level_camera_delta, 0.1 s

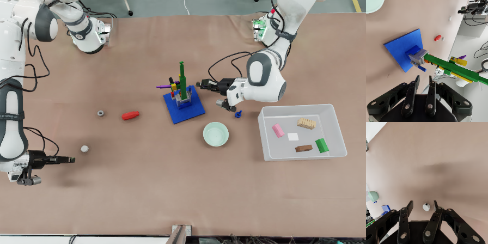R -547 951 179, 48 86 15, -87 48 6, 60. L 49 861 496, -78 50 37, -58 -80 -14, 28. Camera 1022, -3 94 35, 100 4 0

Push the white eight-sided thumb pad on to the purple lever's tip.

R499499505504513502499 L500500500500500500501
